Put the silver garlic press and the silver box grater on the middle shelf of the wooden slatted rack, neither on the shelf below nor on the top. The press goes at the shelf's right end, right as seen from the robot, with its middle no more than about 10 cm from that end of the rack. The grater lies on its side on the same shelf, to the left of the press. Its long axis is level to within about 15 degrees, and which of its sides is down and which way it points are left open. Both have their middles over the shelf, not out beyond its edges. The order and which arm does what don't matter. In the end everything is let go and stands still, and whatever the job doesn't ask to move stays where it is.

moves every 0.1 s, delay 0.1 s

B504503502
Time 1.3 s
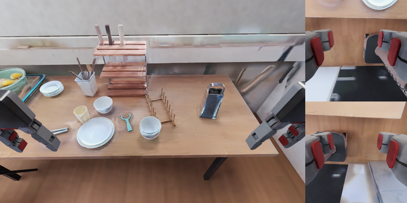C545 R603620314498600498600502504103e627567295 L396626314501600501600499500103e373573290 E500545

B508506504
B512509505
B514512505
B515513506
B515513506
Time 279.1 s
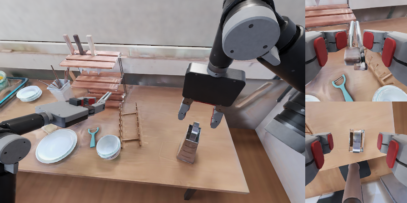C545 R541616340507598518594499465106e578548300 L429630382530551581594500465024e403621257 E500545

L502496508500496500500
L502496508500496500500
L501496510500494500500
L503495511500495499500
L502496510500496500500
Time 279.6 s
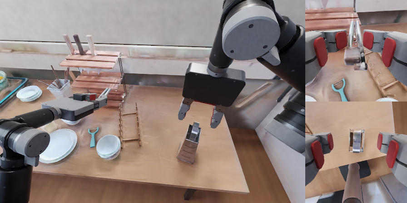C545 R541616340507598518594499465106e578548300 L430628387522551583597500474024e409620260 E500545

L501496509500496500500
L502497506500497500500e494499505
L501497506500497500500e491499506
L500498507500497501500
L501497506500497500500
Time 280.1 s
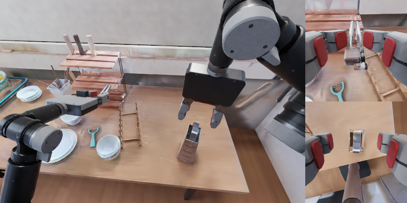C545 R541616340507598518594499465106e578548300 L430627391516551584598500481024e410618263 E500545

L501497505500497500500
L501498505500497500500e494498506
L501498505e491498507
L500498505500498501500
L500498504
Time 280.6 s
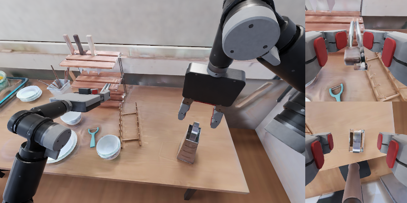C545 R541616340507598518594499465106e578548300 L430626393512551585599500486024e409617266 E500545

L501498503500498500500e495498504
L500498503e493499505
L500498503
L500499503500499500500
hold
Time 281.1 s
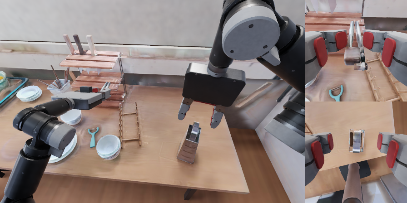C545 R541616340507598518594499465106e578548300 L431626395510552585599500488024e409616267 E500545

hold
L500499502500498500500
L500499503e494498505
L501498502e492498505
L500498502
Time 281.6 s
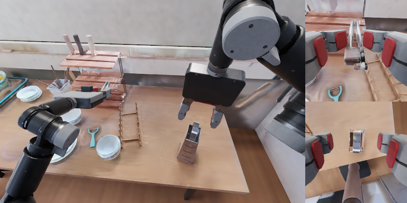C545 R541616340507598518594499465106e578548300 L431625396509552585599500490024e409615268 E500545

L501499502500499500500
L500499503
L500499503500498500500
L501499502
Le495498503
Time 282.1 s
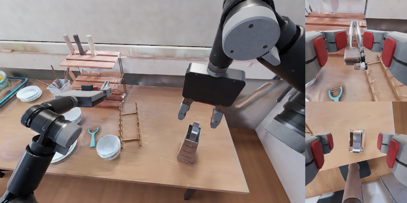C545 R541616340507598518594499465106e578548300 L431625397507552585600500492024e409615270 E500545

Le494499503
hold
hold
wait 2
L501501506
L501502512
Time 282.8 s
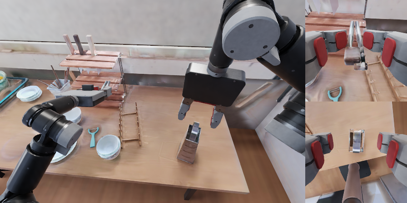C545 R541616340507598518594499465106e578548300 L431625398507551586600500492024e408614271 E500545

L501502510
L501501510501500500500
L502502513
L501503513501499500500
L502502514
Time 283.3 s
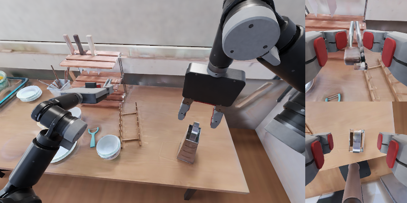C545 R541616340507598518594499465106e578548300 L432626405506550586600500492024e407612273 E500545

L501502511e493496505
L501501511501500500500e493497505
L501501513
L502502513
L502502514501500499500
